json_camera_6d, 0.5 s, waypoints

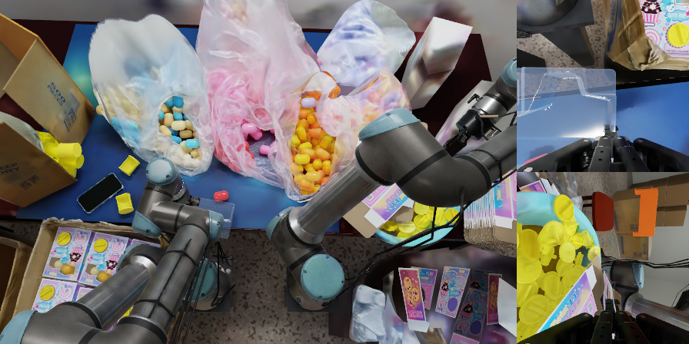R 500 -25 1027, -65 74 20, -26 2 -96, 2. L -245 113 1207, 0 37 93, -99 -15 6, 1. Camera 1209, 0 -38 -93
{"right": {"position": [0.500, -0.025, 1.027], "rotation": [0.717, 0.674, -0.180, -0.265, 0.024, -0.964], "gripper": 0.002}, "left": {"position": [-0.245, 0.113, 1.207], "rotation": [-0.160, 0.915, -0.369, -0.987, -0.148, 0.061], "gripper": 0.001}}

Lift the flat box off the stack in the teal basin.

{"right": {"position": [0.475, -0.049, 1.007], "rotation": [0.643, 0.736, -0.213, -0.310, -0.004, -0.951], "gripper": 0.001}, "left": {"position": [-0.211, 0.119, 1.205], "rotation": [-0.162, 0.914, -0.372, -0.987, -0.150, 0.062], "gripper": 0.000}}
